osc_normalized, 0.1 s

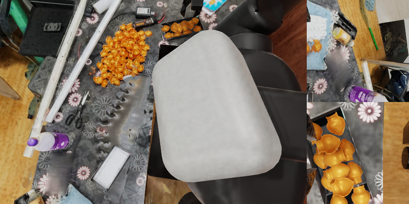R 64 -649 100, 0 1 -100, 100 5 0, 44. L 377 441 252, 75 -33 -57, -39 -92 1, 92. Camera 161 42 900, 3 -23 -97, -99 -14 0

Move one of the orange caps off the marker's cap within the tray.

[-0.011, -0.006, -0.003, 0.000, -0.001, 0.052, 0.16, 0.000, 0.000, 0.000, 0.000, 0.000, 0.000, -1.00]
